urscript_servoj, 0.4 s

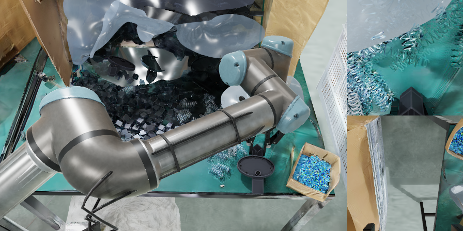R joints 44 -127 111 -96 -71 -41, 372 -542 411, 47 -1 -88, 2 100 0, 88. L joints 31 -25 33 -79 -112 131, 434 -185 32, -47 6 -88, -12 -99 -1, 32. Camera -1 -4 842, 56 7 -82, 4 -100 -5
servoj([0.7754, -2.2110, 1.9402, -1.6681, -1.2430, -0.7103]) # right
rq_move(0) # right
servoj([0.5334, -0.4431, 0.5683, -1.3742, -1.9494, 2.2934]) # left
rq_move(162) # left

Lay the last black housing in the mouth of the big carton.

servoj([0.5334, -0.4562, 0.5193, -1.3116, -1.9493, 2.2934]) # left
rq_move(254) # left
